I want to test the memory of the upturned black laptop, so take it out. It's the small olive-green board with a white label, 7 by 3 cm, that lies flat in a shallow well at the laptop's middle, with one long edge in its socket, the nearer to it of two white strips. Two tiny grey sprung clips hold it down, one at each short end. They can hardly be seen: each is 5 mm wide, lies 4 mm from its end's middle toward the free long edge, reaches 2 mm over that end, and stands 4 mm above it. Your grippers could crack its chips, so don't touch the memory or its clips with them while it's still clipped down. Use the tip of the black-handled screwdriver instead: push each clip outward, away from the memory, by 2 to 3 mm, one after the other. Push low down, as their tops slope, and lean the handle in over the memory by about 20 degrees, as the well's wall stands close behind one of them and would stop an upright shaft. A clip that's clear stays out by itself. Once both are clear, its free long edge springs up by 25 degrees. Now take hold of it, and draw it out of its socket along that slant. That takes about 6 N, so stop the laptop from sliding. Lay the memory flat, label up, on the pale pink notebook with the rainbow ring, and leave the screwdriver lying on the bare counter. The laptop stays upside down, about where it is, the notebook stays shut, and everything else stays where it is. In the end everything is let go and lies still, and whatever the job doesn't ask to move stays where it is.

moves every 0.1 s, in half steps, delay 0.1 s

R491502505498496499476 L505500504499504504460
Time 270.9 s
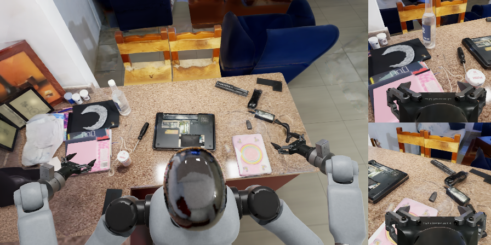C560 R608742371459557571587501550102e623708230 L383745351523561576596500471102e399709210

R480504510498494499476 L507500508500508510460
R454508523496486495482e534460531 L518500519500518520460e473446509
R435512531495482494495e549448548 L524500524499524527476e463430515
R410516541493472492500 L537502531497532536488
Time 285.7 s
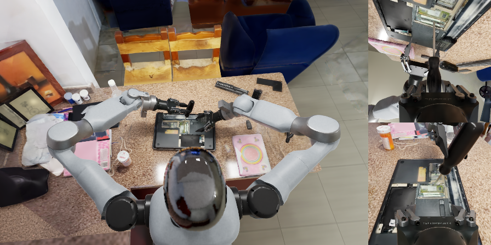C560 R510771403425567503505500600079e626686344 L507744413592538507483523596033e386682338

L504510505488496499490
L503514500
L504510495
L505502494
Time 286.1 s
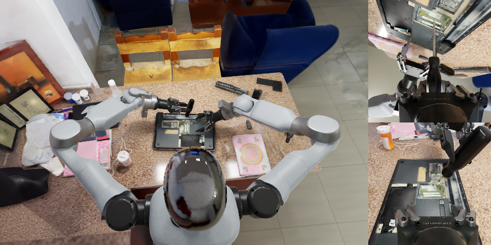C560 R510771403425567503505500600079e626686344 L506746414592538507481528594033e387683339

L505498494
L505498494
L505498494
L504500495
L504500495
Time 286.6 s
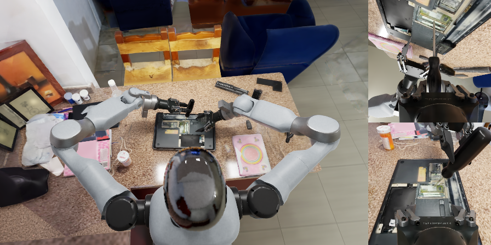C560 R510771403425567503505500600079e626686344 L507746414592538507482528594033e388683339

L502500497
hold
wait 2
L493504489
L488506480
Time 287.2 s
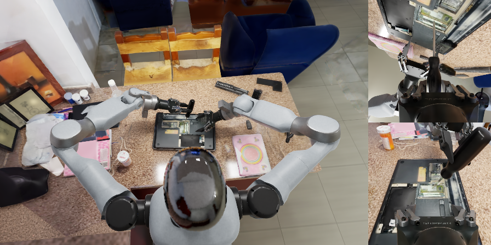C560 R510771403425567503505500600079e626686344 L507746413592538506482528594033e387683338

L484508475
L487506475
L490506477
L495506481
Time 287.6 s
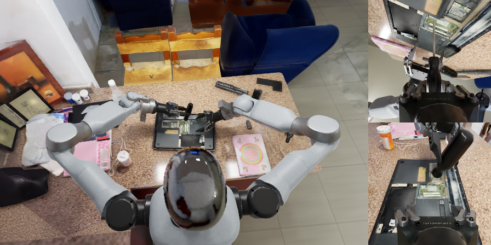C560 R510771403425567503505500600079e626686344 L504748408592538506482528594033e384683336

L497502490
hold
hold
hold
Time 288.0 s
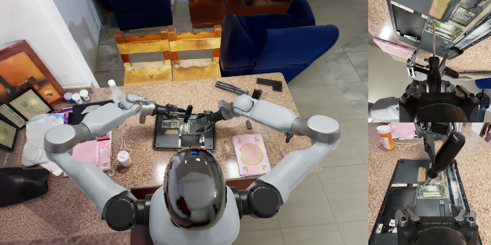C560 R510771403425567503505500600079e626686344 L504748407592538506482528594033e383683334

L497498500
L497500498
L498500496
L498500493
L499500492
L499500492
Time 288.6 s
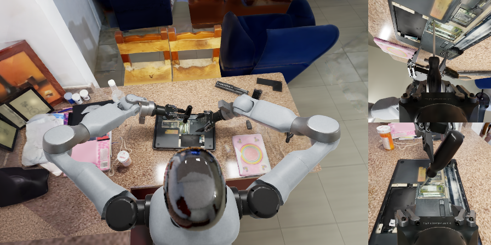C560 R510771403425567503505500600079e626686344 L503748406592538507482528594033e382683333

L501502493
L501502496
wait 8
L502490504
L507478508
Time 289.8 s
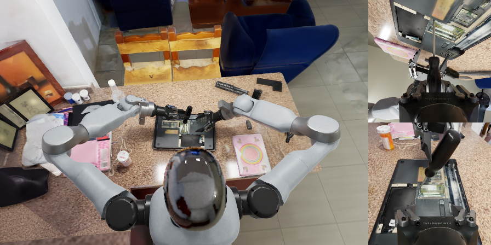C560 R510771403425567503505500600079e626686344 L503748405592538507482528594033e382683333

L510468510
L512462514
L507474511
L502486507
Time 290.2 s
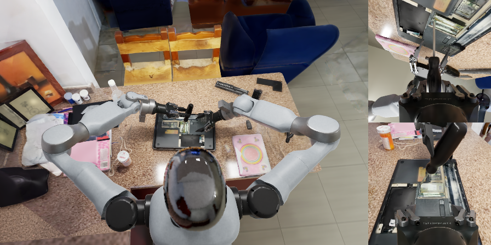C560 R510771403425567503505500600079e626686344 L505743406592538506482528594033e383681333

L501494506
L501494506
L501494506
L500494503
L500494503
L500496503
L500496503
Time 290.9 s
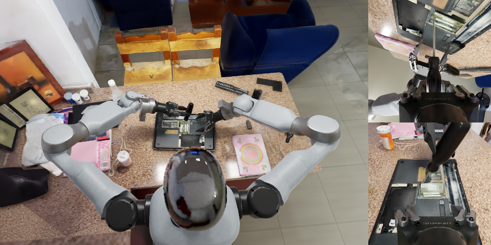C560 R510771403425567503505500600079e626686344 L505743407592538506482528594033e383681333

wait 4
L490500500495496504490
L483500499492494507490
L458504498485488513490
L442508496477484517490
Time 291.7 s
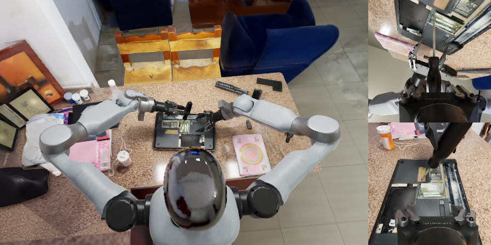C560 R510771403425567503505500600079e626686344 L501742407590543508476533591033e381678330

L421506497470476522490
L410508496466470527490
L398514494468464528490
L392524492469462527490
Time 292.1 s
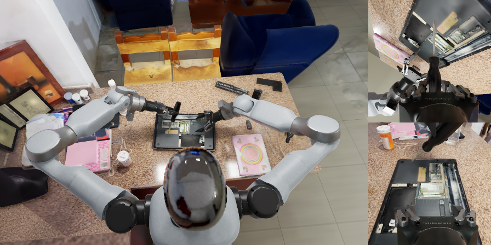C560 R510771403425567503505500600079e626686344 L483744407578561515451545574033e376673322

L386536490472462524490e482468448
L385540492473462522490e487464455
L384548493476460522490
L385552495478458518490
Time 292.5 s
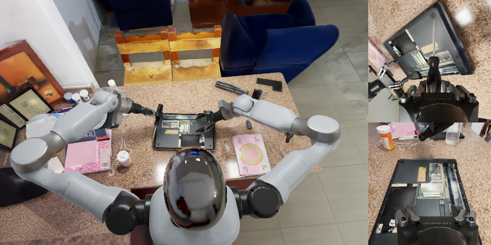C560 R510771403425567503505500600079e626686344 L459751407562575522425547547033e373667313

L399554490475458519490
L406552490471456521490e521440499
L426548491468458521490
L437546497468458518490
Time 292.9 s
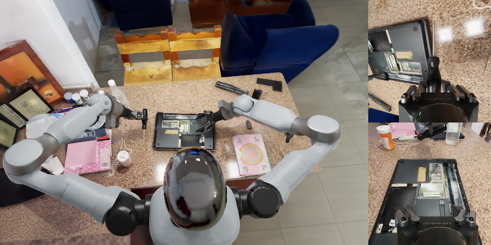C560 R510771403425567503505500600079e626686344 L443760406547585523412544516033e375660310

L453542499468458518490
L460538499465458519490e580428570
L468536498467460520490e592432577
L463538502470458525490
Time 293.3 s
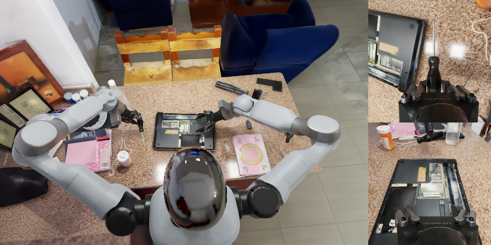C560 R510771403425567503505500600079e626686344 L436767405531594513408533478033e387649321

L468546498473462522490
L474550498477468517490
L480550500487482510490e515526537
L487544500496496505490e488536519
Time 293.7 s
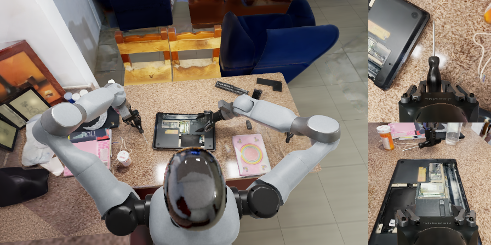C560 R510771403425567503505500600079e626686344 L431777405516599501414514451033e401645334

L496534499
L498524499
L497512500499500502516
L497506498499500502516
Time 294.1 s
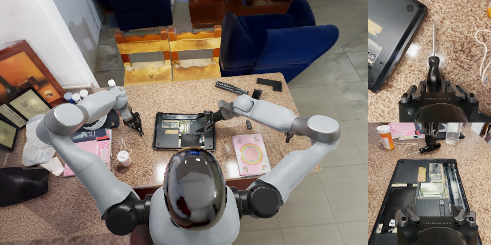C560 R510771403425567503505500600079e626686344 L431782405516599501414514451033e399649336

L498502499500500500514e494506498
L497504498500500500505
L496504495
L498504496
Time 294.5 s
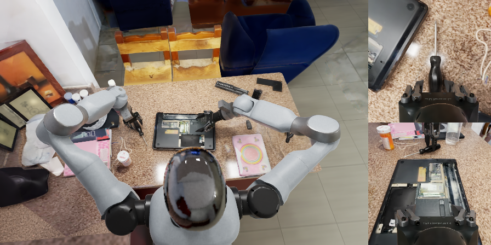C560 R510771403425567503505500600079e626686344 L431782405516599501414514451048e399649336

L498504496
L497502498
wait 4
L500490500
L500478500
L506452499501492498500
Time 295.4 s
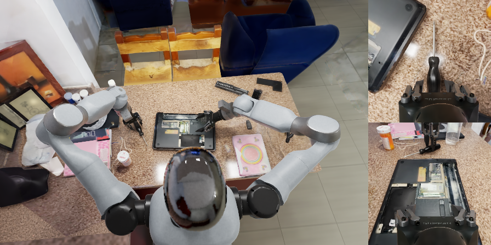C560 R510771403425567503505500600079e626686344 L431780405515599501414514451048e398648335

L511434496501486498500
L526444492504468495460e476480459
L538466487506454492460e469490458
L547482476504448488462
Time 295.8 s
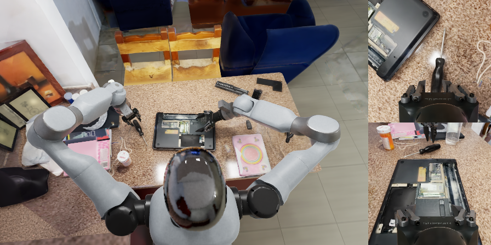C560 R510771403425567503505500600079e626686344 L434770404517598507428518432018e396644329

L550484475503448490482
L547488476503448487500
L547490476502450484500
L547490476501450483500
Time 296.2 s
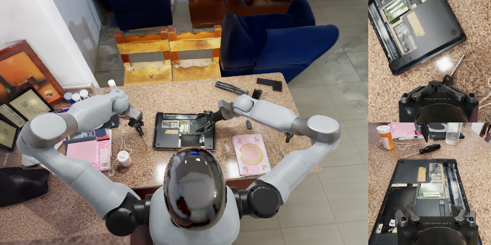C560 R510771403425567503505500600079e626686344 L443768400522596517462524411000e391643322

L548488477500450480500e462522468
L548490477500450480500e456532468
L548492477500450477500
R494500501501500496500 L552494475500452477500
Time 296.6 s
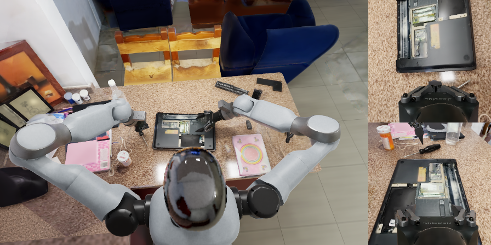C560 R510771403425567503505500600079e626685344 L452766396527592527502527404000e384648316

R490500500501500493500 L550498475499452479500
R477496500498498486500 L552502475497454478500
R472494501499500479500 L552504475498452476500e488516496
R456490504501498473500 L551508474498452476500e496510502
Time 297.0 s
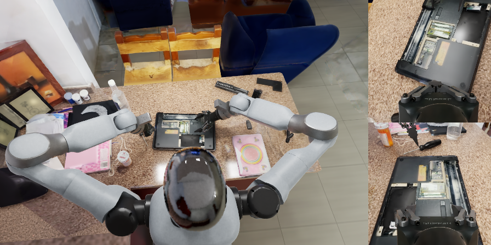C560 R507772403433574503505501600079e621683348 L461766393530588537542523412000e378655313

R449492501500498470500 L550514471498454476500
R446496501500498470500 L553520470498456473500
R449500504500498470500e404434555 L557522469496456472500e503522525
R455502506501500473500e400430547 L551518474497464475500e508514529
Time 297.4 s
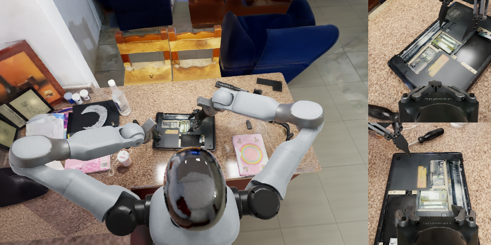C560 R497772402449586501505502600079e608675358 L471769388532582547573510432000e377660316

R468504508501500473500 L541516476497472478500
R481504505501500483500 L527512485498480483500
R484502505500500490500e446458511 L519508489499486489500
R494500505e465464503 L510500497501494496500
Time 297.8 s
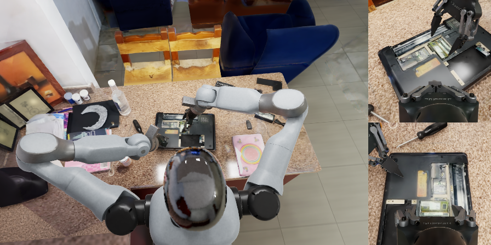C560 R492773402461592500505502600079e594666364 L476772385534579551583500445000e378663319

R503498510 L504498498
R505500506 L502498501
R502500504
R500498503
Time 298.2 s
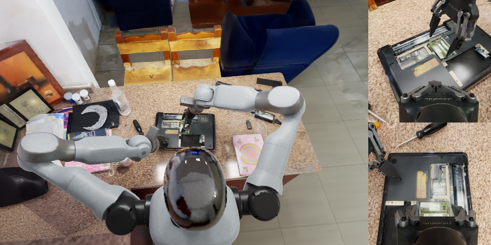C560 R492773403462593501505501600079e591663364 L477772385534579551583500445000e378663320

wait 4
R498510503 L503508502
R493520502 L505518504500496500500
R493524499e469482504 L502520504
R494520495e463470502 L500516503
R500514503 L498514503
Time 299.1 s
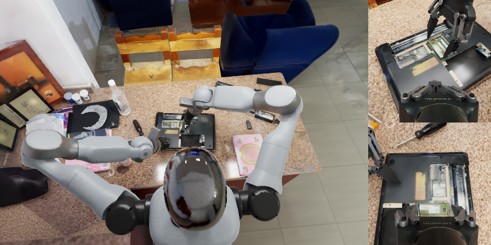C560 R490776403462592501505501600079e588662365 L478775385533579552584500446000e380664323

R499512502 L498514503
R497508498e482486501 L497510500
R498506496e483486499 L496506502
L494506501
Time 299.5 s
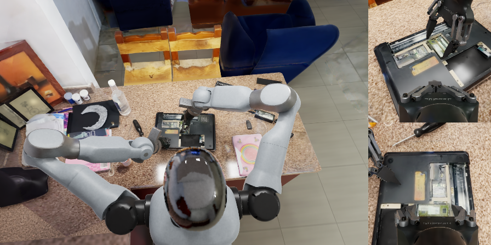C560 R490777404462593501505501600079e585659365 L478776385534579552584500446000e380665324

L496506499
L496506499
L496506499
L496506499
L496506499
L496506499
L496506499
L496506499
L496506499
L496506499
R498500499500500500460 L496506499
R500500500500500500460 L496506499
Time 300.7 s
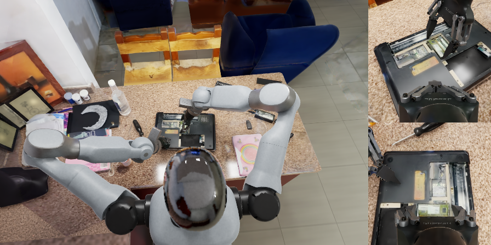C560 R490777404462593501505501600069e583658365 L478776385534578552584500446000e380665324

R500500500500500500460e487486497 L496506499
R500500500500500500460e487486497 L496506499
R500500500501500498460 L496506499
R500500500500500500460 L496506499
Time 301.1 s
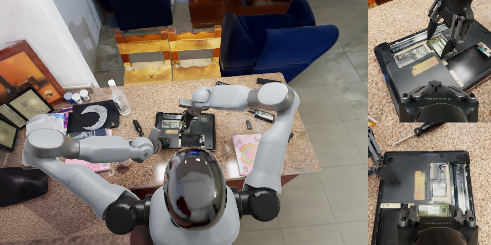C560 R490777404463593501505500600067e582657365 L478776385534578552584500446000e380665324

R496498499 L496506499
R493496499 L496506499
R489494501 L496506499
R484492501e474480498 L496506499
R482490501e472476496 L496506499
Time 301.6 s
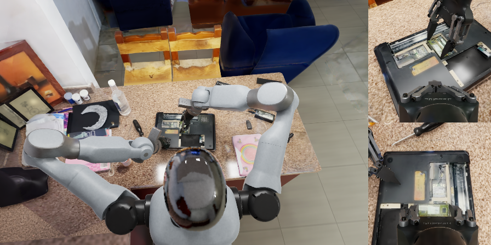C560 R490777404463593501505501600067e581657365 L478776385534578552584500446000e380665324

R480490500 L496506499
R477484500 L496506499
R476480499 L497506498
R476460499 L497506498
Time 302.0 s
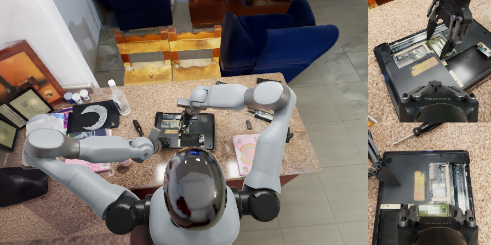C560 R489777404464593501505501600067e578654364 L478776385533578552584500446000e380665324

R476438499 L497506498
R479436501e488456480 L492496494
R495464504e485464483 L490486490
R502486501 L486462479
